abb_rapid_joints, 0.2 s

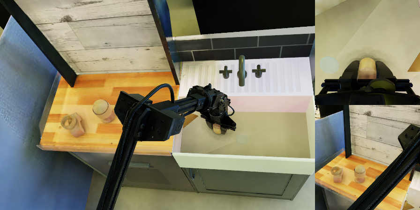R joints -26 55 -5 2 40 -6, 350 -171 22, -1 1 -100, 37 93 0, 28. Camera 7 -250 803, 44 29 -85, 16 -96 -24
MoveAbsJ [-25.9,55.5,-5.4,2.4,39.7,-6.3], vmax, fine, tool0;
g_MoveTo 28.2;

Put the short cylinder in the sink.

MoveAbsJ [-26.2,57.0,-5.8,2.2,38.1,-6.2], vmax, fine, tool0;
g_MoveTo 0.0;
